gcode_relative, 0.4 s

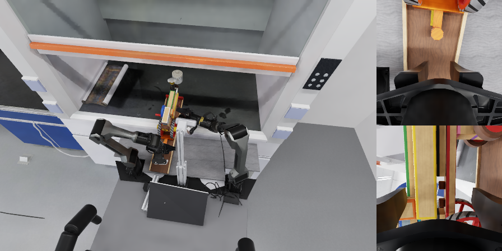R 296 79 139, 26 97 0, 24 -6 -97, 86. L 78 134 44, 29 -4 -95, 10 -99 8, 37. Camera -461 -101 1108, 57 10 -82, 17 -98 1

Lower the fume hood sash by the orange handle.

T1 G91 G1 X7.1 Y-32.5 Z44.8 A0.4 B-2.9 C-7.3 S85.8
T2 G91 G1 X-20.5 Y-6.9 Z14.4 A-6.5 B5.9 C5.6 S37.8
